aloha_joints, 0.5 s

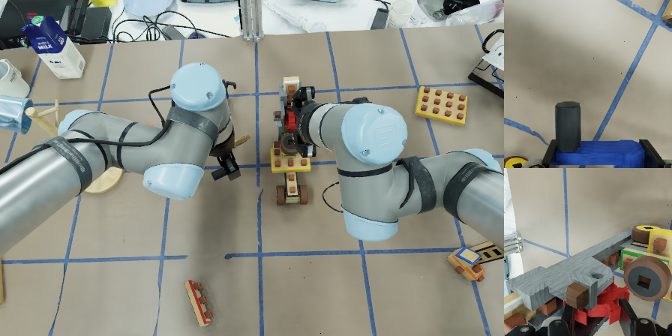R joints 101 -81 122 -171 -82 98, 565 -85 200, 58 26 -77, -79 -1 -61, 43. L joints -108 -107 -105 -51 92 226, 513 72 124, 10 0 -99, 90 44 9, 72. Camera 177 -20 802, 42 4 -91, -2 -100 -5
[-1.890, -1.865, -1.838, -0.896, 1.602, 3.944, 0.82, 1.766, -1.411, 2.122, -2.983, -1.429, 1.705, 0.49]

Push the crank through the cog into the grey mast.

[-1.923, -1.910, -1.658, -0.983, 1.597, 4.337, 0.37, 1.766, -1.411, 2.122, -2.983, -1.429, 1.705, 0.03]
